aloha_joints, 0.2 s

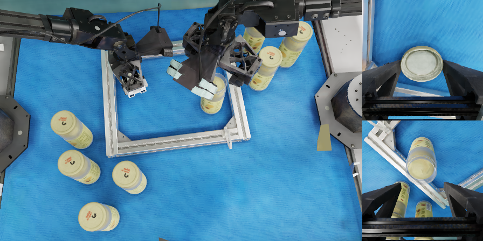R joints -9 4 9 1 77 -60, 55 -101 180, 0 0 -100, 62 79 0, 62. L joints 21 19 22 0 48 1, 131 108 13, 0 -1 -100, -94 -34 1, 54. Camera -255 -12 784, 32 -1 -95, -6 -100 -1
[0.360, 0.330, 0.383, -0.008, 0.844, 0.021, 0.86, -0.154, 0.065, 0.160, 0.011, 1.343, -1.056, 0.98]

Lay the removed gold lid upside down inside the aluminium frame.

[0.361, 0.324, 0.387, -0.011, 0.850, 0.024, 0.63, -0.154, 0.065, 0.159, 0.012, 1.344, -1.056, 1.00]
